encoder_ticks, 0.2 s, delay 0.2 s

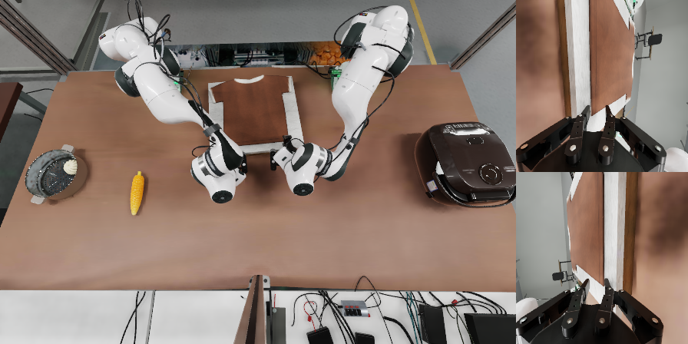R joints 29 59 5 -58 20 67 -63, 400 -139 118, -81 -7 -58, 57 6 -82, 36. L joints -28 47 -5 -79 -26 80 59, 374 136 120, -82 -9 -57, -57 -6 82, 36. Camera 853 20 1052, -33 -1 -94, 0 100 -1
2380,2715,2101,1392,2273,2813,1333,36,1731,2588,1994,1150,1750,2963,2721,36

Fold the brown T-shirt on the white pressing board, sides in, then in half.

2383,2715,2097,1392,2273,2813,1333,36,1731,2584,1994,1143,1750,2965,2722,36
